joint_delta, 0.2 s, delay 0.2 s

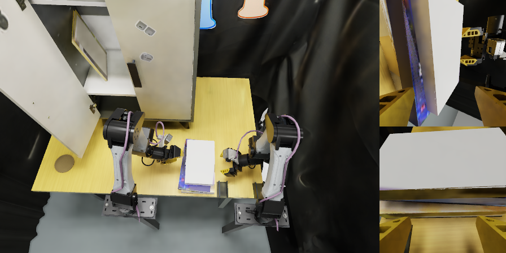R joints -1 135 40 2 -57 -92, 242 -126 94, -1 84 -54, 100 0 -2, 73. L joints -6 124 31 18 61 -17, 242 92 144, 5 -88 -47, 1 -47 88, 71. Camera -130 30 1160, 47 1 -88, 6 -100 2

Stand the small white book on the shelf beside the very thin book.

R541496489582502583499 L490560504572494481501
